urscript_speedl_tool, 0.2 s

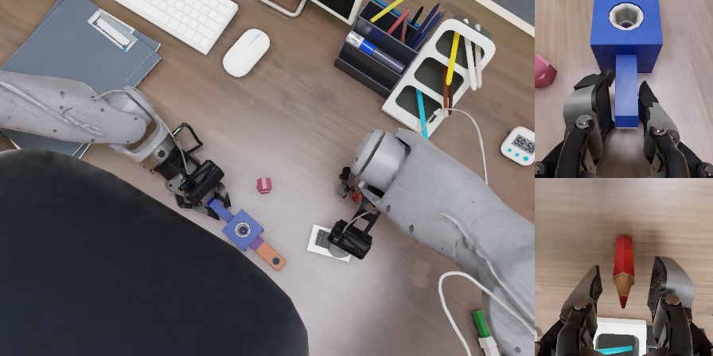R 175 913 136, 0 100 -1, -87 1 49, 45. L -92 942 108, 66 47 -59, -67 0 -74, 19. Camera 967, 0 98 18, 100 0 0

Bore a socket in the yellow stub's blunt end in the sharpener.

speedl(in_tool([0.006, 0.003, -0.002, 0.00, 0.00, 0.00]), a=5) # right
rq_move(159) # right
speedl(in_tool([0.000, 0.000, 0.000, 0.00, 0.00, 0.00]), a=5) # left
rq_move(255) # left
